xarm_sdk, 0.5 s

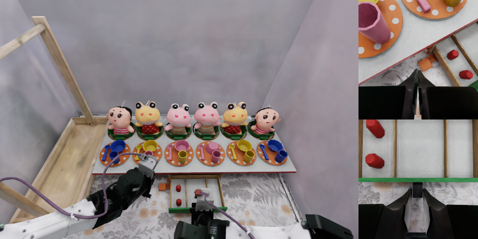R 154 -122 55, 78 0 -62, 1 -100 1, 17. L 267 63 123, 76 -42 -49, -48 -88 1, 0. Camera -68 -24 810, 70 -3 -71, -1 -100 3
right.set_servo_cartesian([154.4, -122.4, 54.7, 179.5, -51.6, 0.8])
right.set_gripper_position(159)
left.set_servo_cartesian([266.6, 63.4, 122.8, 179.2, -60.8, -27.9])
left.set_gripper_position(0)

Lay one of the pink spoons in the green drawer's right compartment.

right.set_servo_cartesian([155.1, -122.4, 55.9, 179.6, -51.7, 1.0])
right.set_gripper_position(345)
left.set_servo_cartesian([265.5, 65.3, 118.7, 179.5, -60.0, -28.2])
